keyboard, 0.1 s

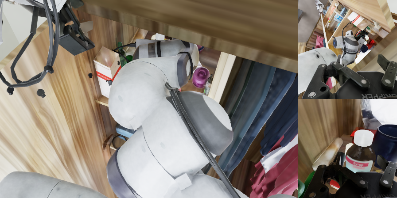R 40 763 766, 4 33 94, 100 1 -5, 88. L -123 367 425, 27 88 40, -28 -32 91, 88. Camera 835, 0 82 57, 100 0 0

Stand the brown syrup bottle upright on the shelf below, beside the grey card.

R> x1
